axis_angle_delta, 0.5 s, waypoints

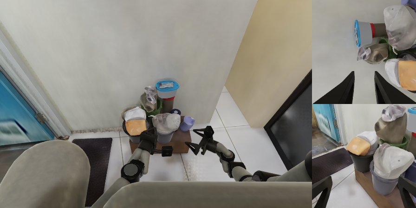R 502 -124 550, 57 79 -21, 81 -59 -1, 89. L 474 68 638, 91 -32 -25, -24 8 -97, 27. Base. Camera 65 62 1239, 70 0 -72, 0 -100 1

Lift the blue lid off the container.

right position: 0.0 0.1 -0.1; rotation: -0.15 0.97 0.17 0.6; gripper: 8.9
left position: 0.0 0.0 0.0; rotation: -0.21 -0.93 -0.32 0.3; gripper: 2.8
base: 1.6 -1.9 1.2
